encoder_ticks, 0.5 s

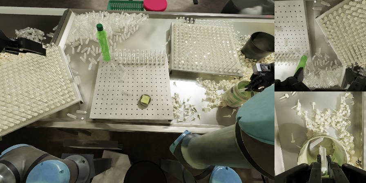R joints 42 -88 113 -116 -91 50, 409 -567 151, 0 0 -100, 99 -13 0, 13. L joints 72 -126 112 -105 -83 -15, 380 357 411, 48 -2 -88, 1 100 -2, 88. Camera 86 2 747, 43 1 -90, 3 -100 1
2521,1049,3338,731,1018,2616,13,2870,615,3324,858,1102,1880,88

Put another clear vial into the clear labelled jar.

2521,1090,3386,642,1017,2615,0,2870,615,3324,858,1102,1880,88
